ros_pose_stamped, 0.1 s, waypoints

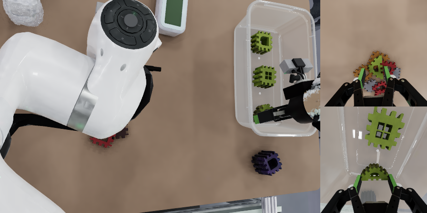R 480 -368 31, -13 -1 -99, 15 -99 -1, 73. L 561 81 25, -5 -9 -99, -7 -99 10, 53. Camera 446 214 721, 8 -36 -93, -2 -93 36
right_pose: {position: {x: 0.4804, y: -0.3677, z: 0.0312}, orientation: {x: -0.995, y: -0.077, z: 0.064, w: 0.001}}
right_gripper: {position: 0.0728}
left_pose: {position: {x: 0.5608, y: 0.0813, z: 0.0251}, orientation: {x: 0.998, y: -0.036, z: -0.024, w: 0.048}}
left_gripper: {position: 0.0533}

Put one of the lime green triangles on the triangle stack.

right_pose: {position: {x: 0.4794, y: -0.3672, z: 0.0186}, orientation: {x: -0.995, y: -0.078, z: 0.063, w: 0.003}}
right_gripper: {position: 0.0323}
left_pose: {position: {x: 0.5619, y: 0.0792, z: 0.0179}, orientation: {x: 0.998, y: -0.036, z: -0.026, w: 0.050}}
left_gripper: {position: 0.0527}
